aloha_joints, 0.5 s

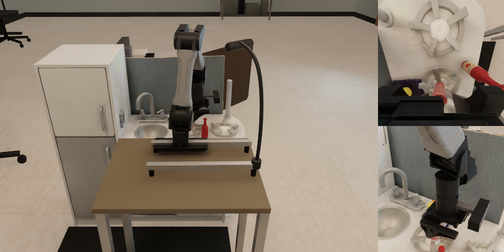R joints -11 116 60 -34 4 78, 317 -32 60, 0 -7 -100, -100 0 0, 64. Camera -962 -36 740, 87 1 -49, 0 -100 0
[-0.196, 2.018, 1.054, -0.596, 0.075, 1.370, 0.86]

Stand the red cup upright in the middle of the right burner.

[-0.195, 2.035, 1.056, -0.572, 0.076, 1.367, 0.87]
